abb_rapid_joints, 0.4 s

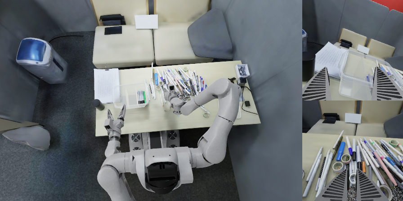R joints 46 -27 -161 -135 130 42 -46, 531 -118 94, 68 9 -73, 12 -99 0, 22. L joints 141 -18 -10 -167 -18 31 -11, 354 272 207, 93 3 -37, 15 -94 31, 119. Camera 33 34 1272, 32 -1 -95, -6 -100 -1
T_ROB_R: MoveAbsJ [45.5,-26.7,-161.1,-135.1,130.2,41.5,-46.0], vmax, fine, tool0;
T_ROB_R: g_MoveTo 22.0;
T_ROB_L: MoveAbsJ [140.6,-18.2,-10.2,-167.0,-17.8,30.7,-10.5], vmax, fine, tool0;
T_ROB_L: g_MoveTo 118.9;

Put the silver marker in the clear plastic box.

T_ROB_R: MoveAbsJ [42.8,-26.8,-163.9,-133.0,127.1,44.4,-45.0], vmax, fine, tool0;
T_ROB_L: g_MoveTo 119.0;
